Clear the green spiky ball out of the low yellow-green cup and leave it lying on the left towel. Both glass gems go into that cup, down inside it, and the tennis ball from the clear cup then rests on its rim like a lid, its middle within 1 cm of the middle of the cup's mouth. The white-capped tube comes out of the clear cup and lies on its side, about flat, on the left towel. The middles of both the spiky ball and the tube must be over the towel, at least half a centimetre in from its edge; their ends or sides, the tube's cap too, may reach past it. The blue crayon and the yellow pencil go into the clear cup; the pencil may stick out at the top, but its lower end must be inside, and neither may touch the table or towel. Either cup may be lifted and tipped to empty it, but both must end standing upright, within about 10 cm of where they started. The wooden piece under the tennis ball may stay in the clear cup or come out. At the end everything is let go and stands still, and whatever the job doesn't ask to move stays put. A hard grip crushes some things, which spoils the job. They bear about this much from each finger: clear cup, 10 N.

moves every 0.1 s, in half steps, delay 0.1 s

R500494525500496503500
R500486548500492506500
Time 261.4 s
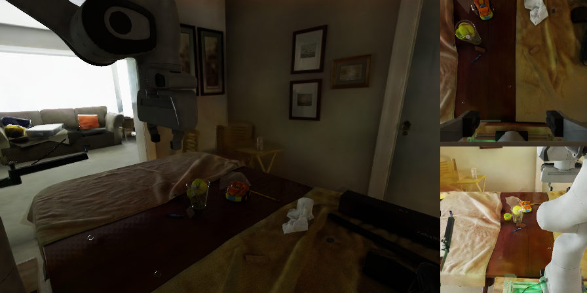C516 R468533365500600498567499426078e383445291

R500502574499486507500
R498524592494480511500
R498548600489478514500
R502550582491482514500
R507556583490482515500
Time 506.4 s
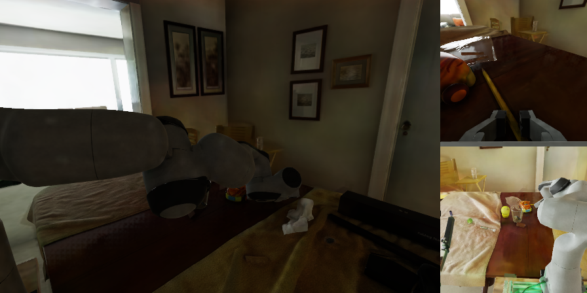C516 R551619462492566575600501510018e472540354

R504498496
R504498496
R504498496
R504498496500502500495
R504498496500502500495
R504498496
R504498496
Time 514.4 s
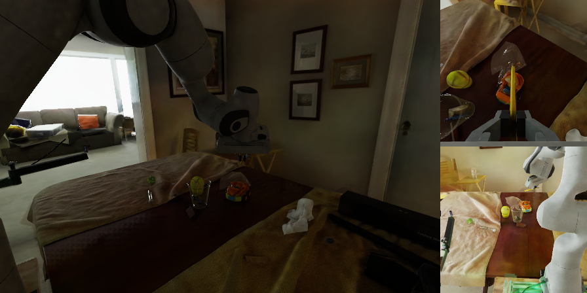C516 R518567448502595531600500493007e452467351

R384392457458516505500
R381400457458516505500
R386446461458516505500
R390486465460516505500
R407518474466512505500
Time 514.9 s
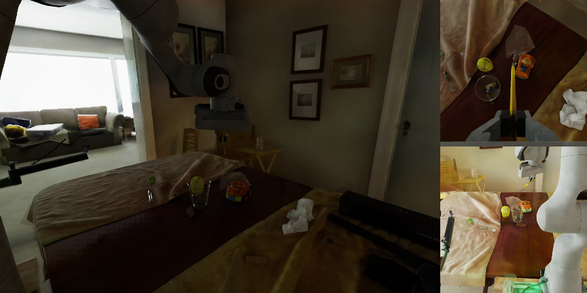C516 R498549440500600504599500483007e436454347

R421550480470510504500
R429568483473510504500
R432578485473510504500
R448566495480506503500
R458574503484504504500
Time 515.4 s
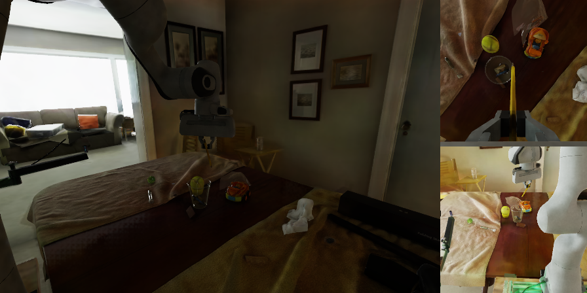C516 R486557435497599487597500477007e433454348

R463584505486504503500
R463596505486504503500
R469580508489504503500
R477578514493502501500
R487572518
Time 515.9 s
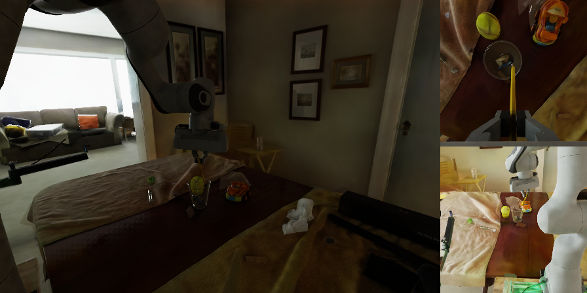C516 R480571432494597478597500474007e435458353

R494568520
R496564521
R493558521
R493550521
R491544523
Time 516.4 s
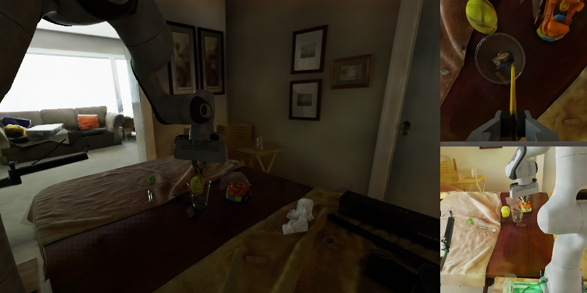C516 R480579432493597477596500474007e437461357

R491538523
R491532523
R491532523
R493534521
R493534521
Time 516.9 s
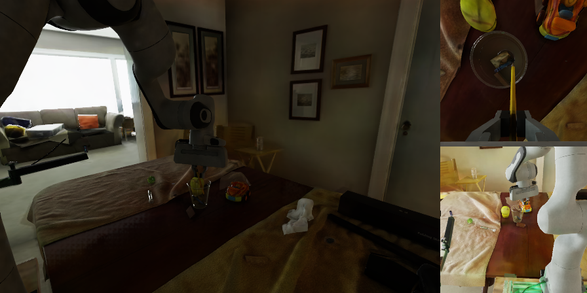C516 R480583432494597477596500474007e438463358

R493530521
R493526521
R491520523
R493518524
R493516521
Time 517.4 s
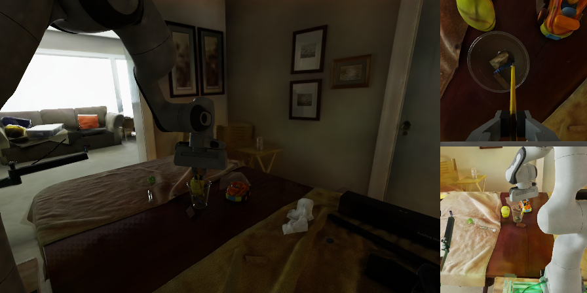C516 R479585432494597477596500474007e438463359

R496512518
R498510518
R500510517
R498510518
R498510518
R498510518
R498510518
R498510518
R498510516
R499508513
